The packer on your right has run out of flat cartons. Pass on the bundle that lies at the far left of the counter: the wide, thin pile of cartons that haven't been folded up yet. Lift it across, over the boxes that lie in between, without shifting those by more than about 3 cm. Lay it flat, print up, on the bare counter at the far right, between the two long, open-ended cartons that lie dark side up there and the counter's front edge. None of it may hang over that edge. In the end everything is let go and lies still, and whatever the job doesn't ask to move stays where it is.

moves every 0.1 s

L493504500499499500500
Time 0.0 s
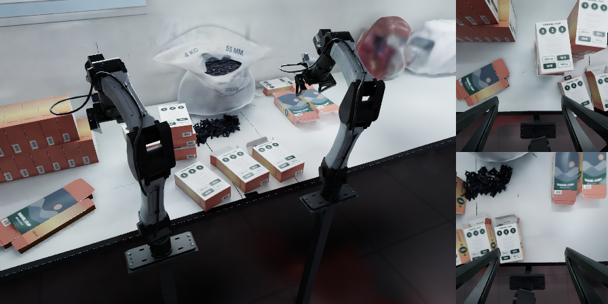C536 R577634532480589540593504537098 L413630463482588543592500539098

L486509499499498499500
L467521497497495498500
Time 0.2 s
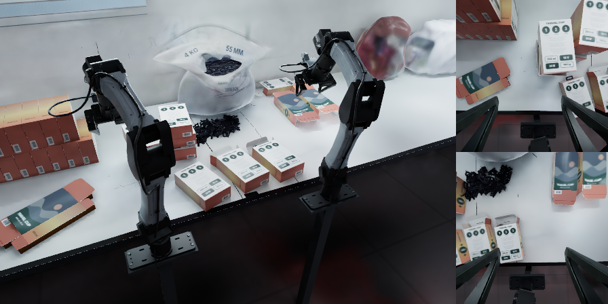C536 R577634532480589540593504537098 L410632463481589541591500543098

L453530497496494497500
L441540496495494496500
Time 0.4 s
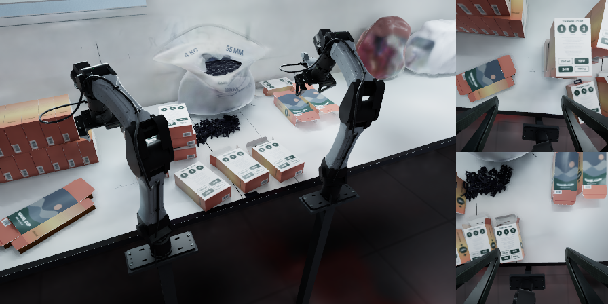C536 R577634532480589540593504537098 L401638462479590537587500549098

L437544495495494495500
L434546493495494495500
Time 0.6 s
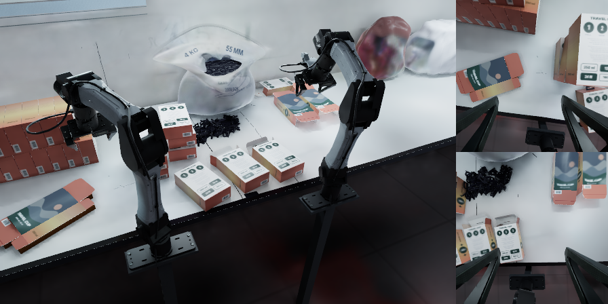C536 R577634532480589540593504537098 L392643461480592534585499553098

L434546493496494495500
L433546493496494496500
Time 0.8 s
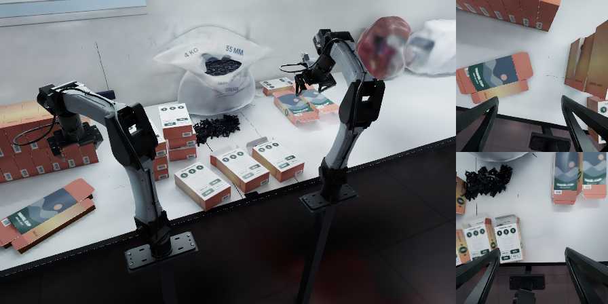C536 R577634532480589540593504537098 L377655459481594528581498559098

L432544494496494496500
L429539495496493497500
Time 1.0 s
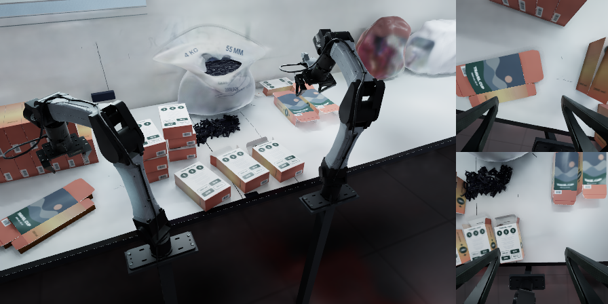C536 R577634532480589540593504537098 L367664457486596523577497563098

L425534495497492500500
L423533494496492501500
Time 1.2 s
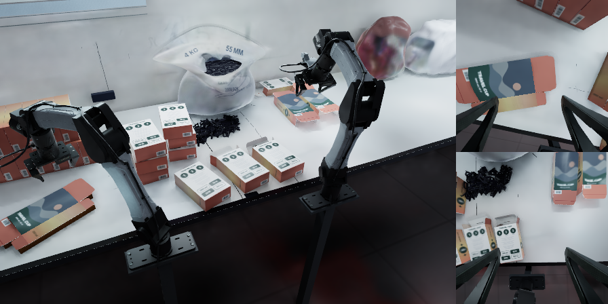C536 R577634532480589540593504537098 L355672456487597520574496567098

L423534493496491501500
L433532492496492500500
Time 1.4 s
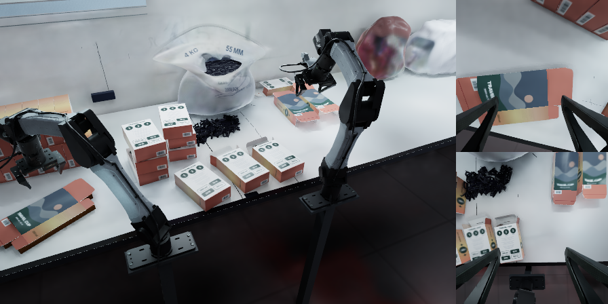C536 R577634532480589540593504537098 L343679456487598516570497571098

L443529492496492500500
L458517494497494501500
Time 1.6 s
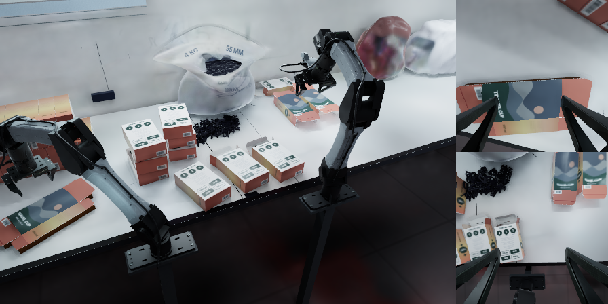C536 R577634532480589540593504537098 L335685454489599513568498573098

L470508496498496503500
L482499498500497503500
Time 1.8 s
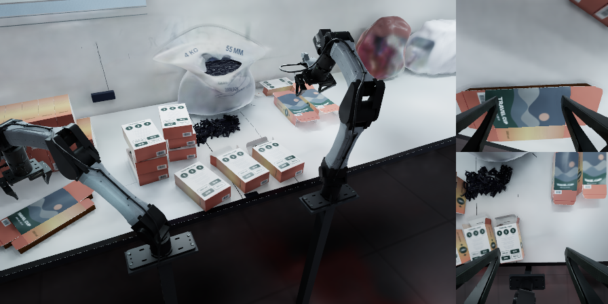C536 R577634532480589540593504537098 L331687454489599512567499574098

L488495499501498503500
L492496498501498503500
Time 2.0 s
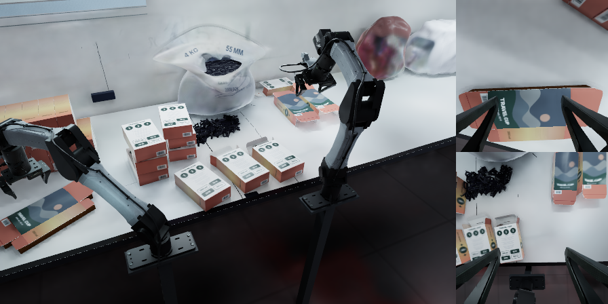C536 R577634532480589540593504537098 L330687454488599512567499574098

L493498498
L494499498
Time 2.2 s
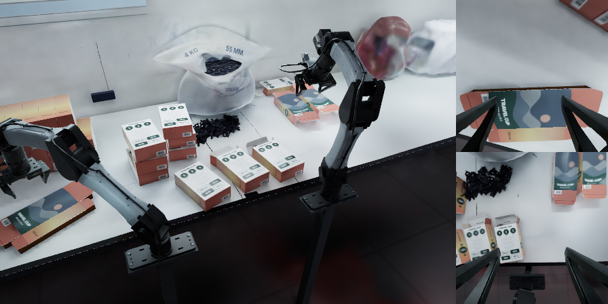C536 R577634532480589540593504537098 L330686454487598512567500575098

L495499498
L495499498
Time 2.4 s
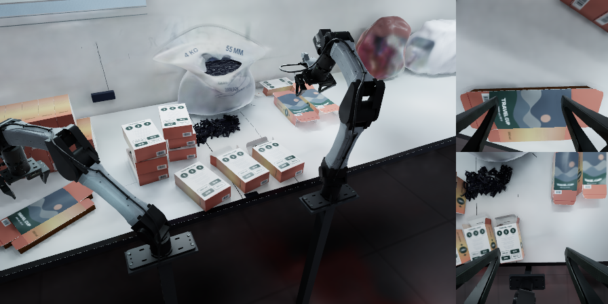C536 R577634532480589540593504537098 L330686454487598512566500575098

L496499499
L497499500
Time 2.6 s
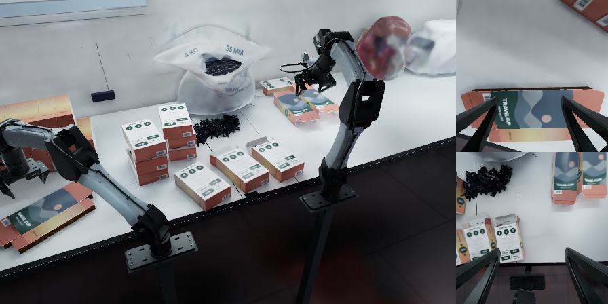C536 R577634532480589540593504537098 L329686453486598512566500576098

L498499501
hold
hold
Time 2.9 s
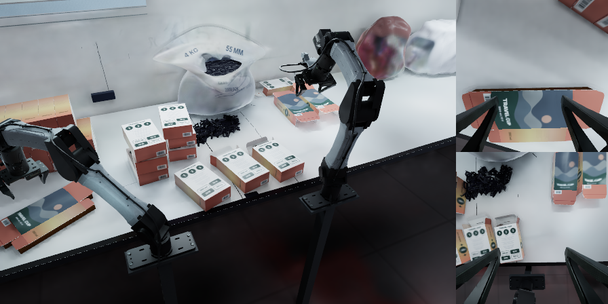C536 R577634532480589540593504537098 L329686454486598512565500576098

hold
hold
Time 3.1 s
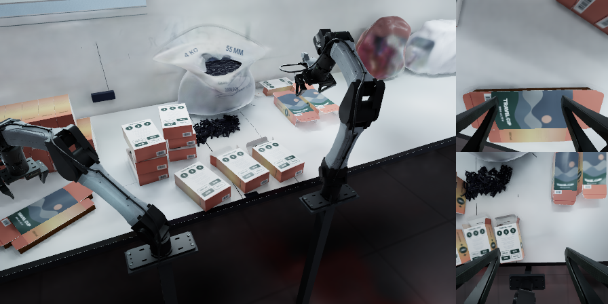C536 R577634532480589540593504537098 L329686454486598512565500576098

hold
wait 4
L499505502
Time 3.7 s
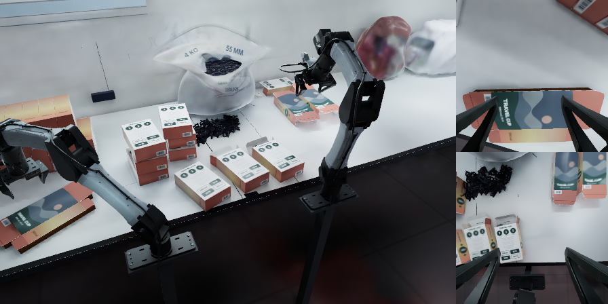C536 R577634532480589540593504537098 L329686454486598512565500576098

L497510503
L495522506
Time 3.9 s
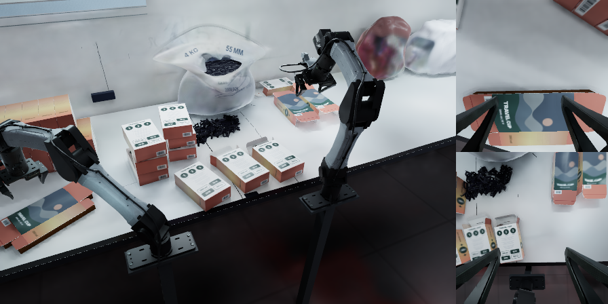C536 R577634532480589540593504537098 L327687454484598513565501576098

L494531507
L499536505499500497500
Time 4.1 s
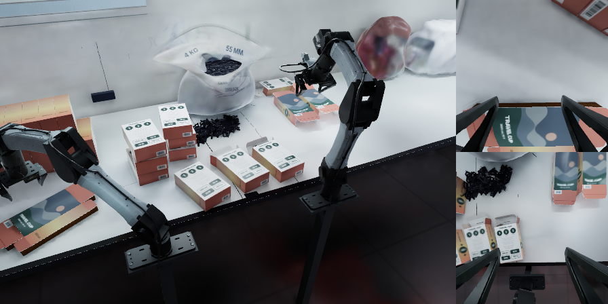C536 R577634532480589540593504537098 L324691455482598514565501576098

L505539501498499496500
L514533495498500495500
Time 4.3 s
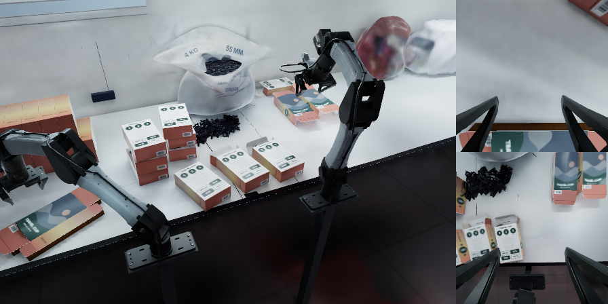C536 R577634532480589540593504537098 L324697455483598513565501576098

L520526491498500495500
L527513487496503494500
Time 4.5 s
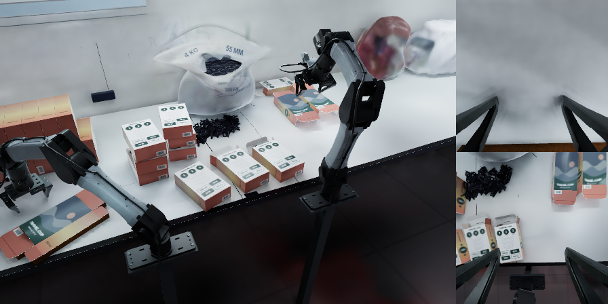C536 R577634532480589540593504537098 L327704454486598511565500576098

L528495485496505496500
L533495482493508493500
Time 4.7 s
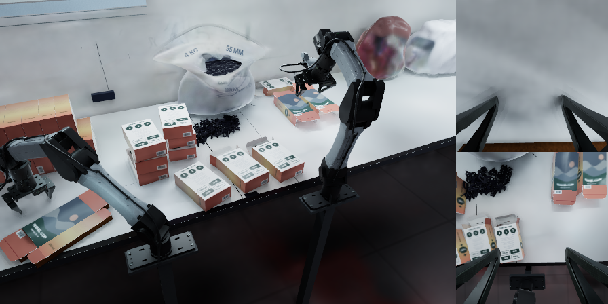C536 R577634532480589540593504537098 L330704452489599510566500575098

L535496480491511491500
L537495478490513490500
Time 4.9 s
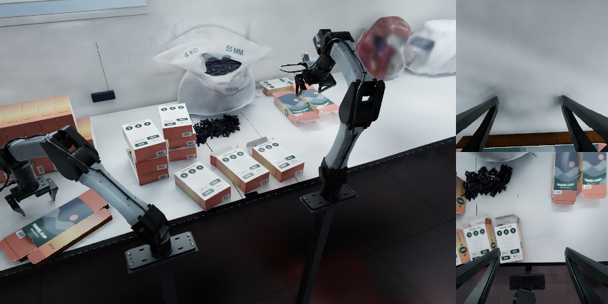C536 R577634532480589540593504537098 L335704450494600505569500572098

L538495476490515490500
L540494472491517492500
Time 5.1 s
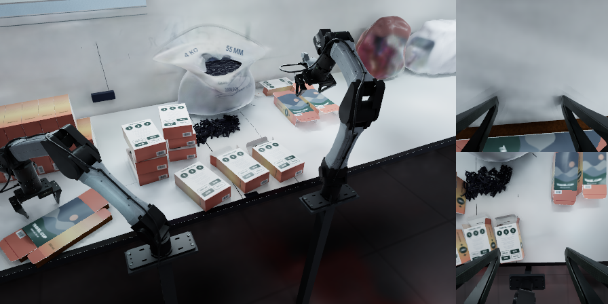C536 R577634532480589540593504537098 L340704446499600500574500567098

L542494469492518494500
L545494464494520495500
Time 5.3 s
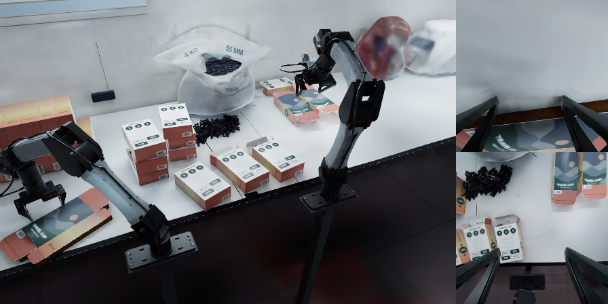C536 R577634532480589540593504537098 L345704443503600497578500563098

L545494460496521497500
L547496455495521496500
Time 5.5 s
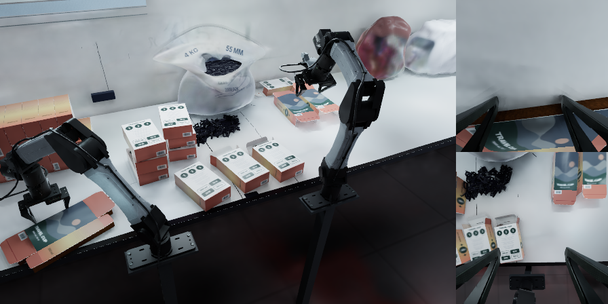C536 R577634532480589540593504537098 L352703438502600497584499555098

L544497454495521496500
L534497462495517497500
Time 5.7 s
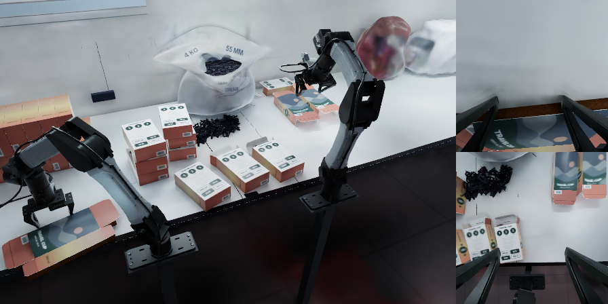C536 R577634532480589540593504537098 L358703432504600496587498548098

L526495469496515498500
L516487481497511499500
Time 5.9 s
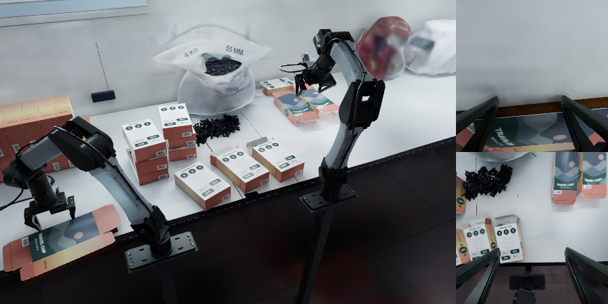C536 R577634532480589540593504537098 L360703429504600496590498544098

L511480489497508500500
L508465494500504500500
